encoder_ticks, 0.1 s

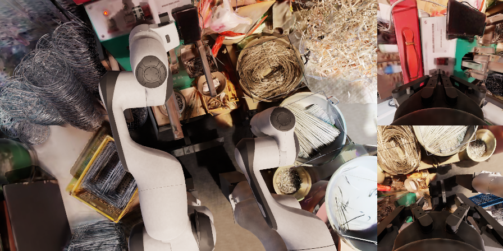R joints -1 -41 1 -152 1 111 45, 332 -170 808, 1 0 -100, -100 2 -1, 85. L joints 5 -3 -5 -102 10 151 29, 713 182 1071, 77 9 -63, -62 -12 -78, 1. Camera 285 96 1752, 10 -1 -99, -15 -99 0
2038,1578,2058,315,2056,3316,2566,85,2106,2020,1991,882,2166,3762,2380,1

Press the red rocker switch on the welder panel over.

2038,1578,2058,315,2056,3316,2566,85,2107,2046,1989,909,2187,3765,2359,0
